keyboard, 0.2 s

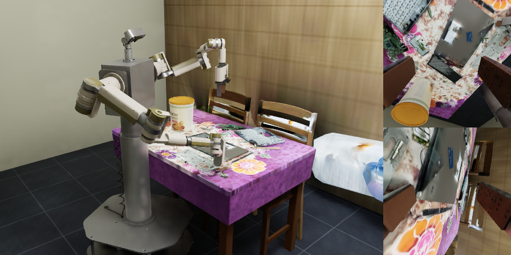R 177 805 1780, 21 42 88, 10 -91 41, 84. L 182 518 2050, 1 100 0, -35 0 -94, 84. Camera 863, 0 34 94, 100 0 0

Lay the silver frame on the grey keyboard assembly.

R> d1 f1 s2
